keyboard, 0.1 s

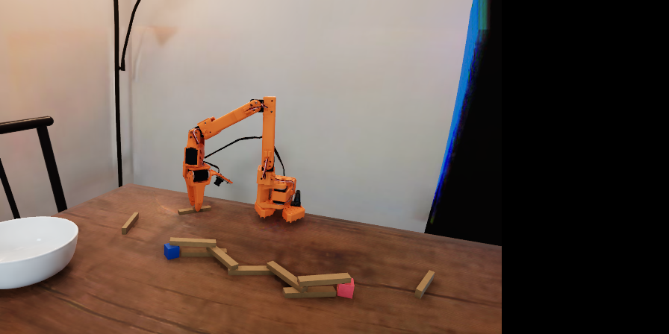R -100 253 648, 0 100 1, -54 -1 84, 23. Camera 275, 2 24 97, 100 -8 0

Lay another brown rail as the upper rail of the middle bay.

> f2 x1
